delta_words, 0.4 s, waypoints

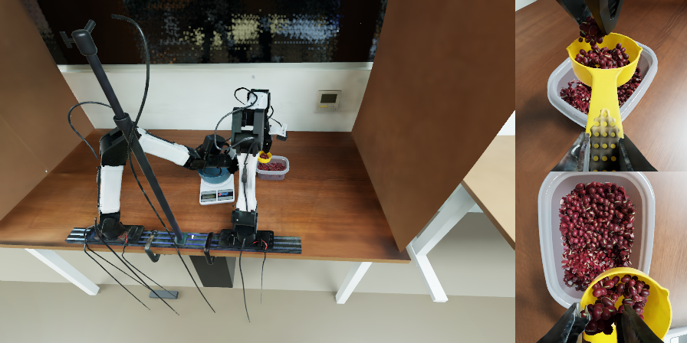R 26 653 833, 16 99 -4, -9 -3 -100, 19. L -66 672 769, 76 46 45, 51 0 -86, 18. Camera 817, -2 69 72, 100 2 0

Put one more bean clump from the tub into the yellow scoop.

R left 4 down 6 near 6 tipaway 1 tipright 1 open 15 L right 7 down 7 away 11 tipnear 1 tipleft 1 close 16
